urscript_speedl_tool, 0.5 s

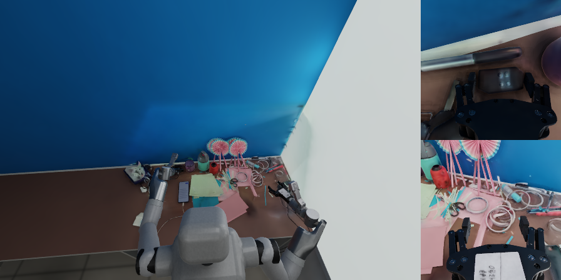R 392 979 502, -42 28 86, 90 2 43, 70. L -270 1171 746, 12 77 63, 98 0 -19, 70. Camera 1189, 0 74 67, 100 1 0

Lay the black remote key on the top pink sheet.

speedl(in_tool([0.000, 0.000, 0.000, 0.00, 0.00, 0.00]), a=5) # right
rq_move(0) # right
speedl(in_tool([0.000, -0.001, 0.004, 0.00, 0.00, 0.01]), a=5) # left
rq_move(73) # left
